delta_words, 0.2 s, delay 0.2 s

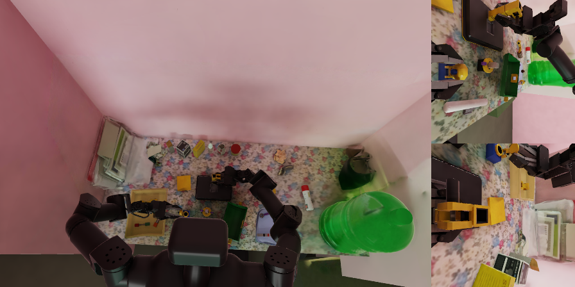R 1 1341 372, -86 50 6, 6 -1 100, 24. L -183 1327 193, 91 40 -7, -7 0 -100, 26. Camera 1399, 0 92 40, 100 -1 0

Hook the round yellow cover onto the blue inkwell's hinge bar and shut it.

R close 24 L left 1 down 5 tipaway 0 close 26
